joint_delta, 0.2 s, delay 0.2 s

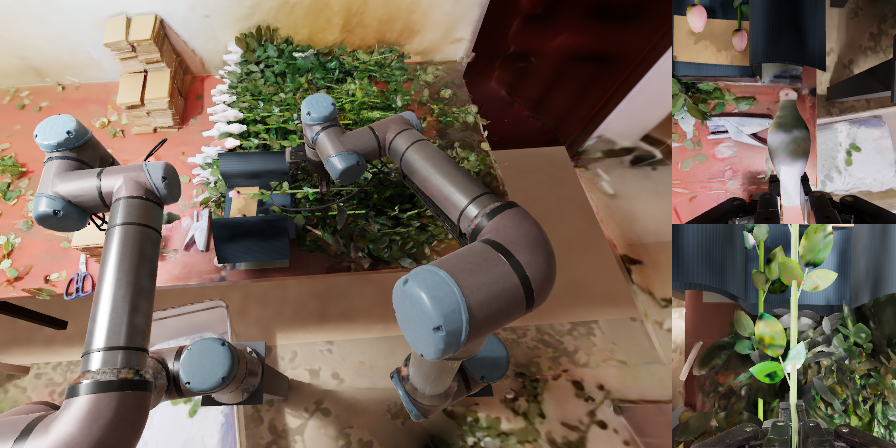R joints 114 -78 96 -109 -90 112, 464 41 977, 1 0 -100, 100 4 1, 6. L joints 96 -109 111 -92 -91 -85, 334 475 1069, 0 0 -100, -100 -4 0, 18. Camera -102 15 1847, 46 0 -89, -3 -100 -1

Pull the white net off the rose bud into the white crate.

R499535563404500500494 L711380608514502711482
